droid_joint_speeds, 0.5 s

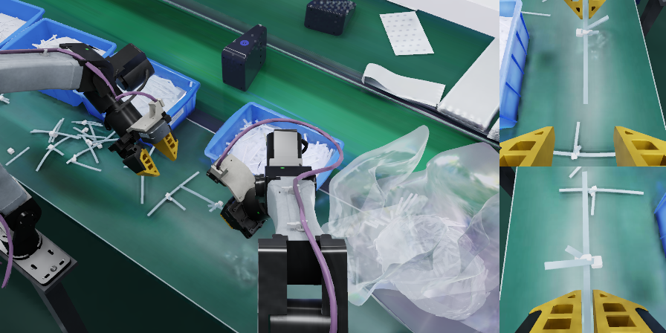R joints 37 95 66 -35 -33 -46, 248 -12 116, -3 65 -76, 100 2 -3, 4. L joints -8 82 56 -52 49 75, 246 150 139, 2 -76 -65, -100 -3 0, 40. Camera -191 -387 932, 51 39 -77, 60 -80 0

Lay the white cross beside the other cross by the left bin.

[0.00, 0.00, 0.00, 0.00, 0.01, 0.00, 1.00, -0.14, 0.01, -0.06, 0.28, -0.07, -0.19, 0.56]
